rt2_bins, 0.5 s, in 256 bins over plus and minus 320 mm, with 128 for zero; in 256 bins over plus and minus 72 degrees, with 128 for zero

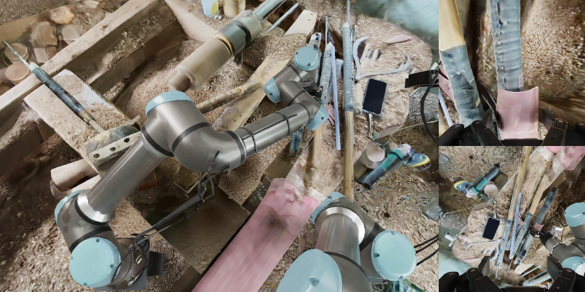R 372 -444 448, 50 -1 -86, 2 100 0, 87. L 626 -299 39, 19 -24 -95, 34 92 -17, 79. Camera -17 48 968, 42 1 -91, -2 -100 -2

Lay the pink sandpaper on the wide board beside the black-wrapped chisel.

0 128 128 128 128 128 128 0 128 128 126 128 128 128 26
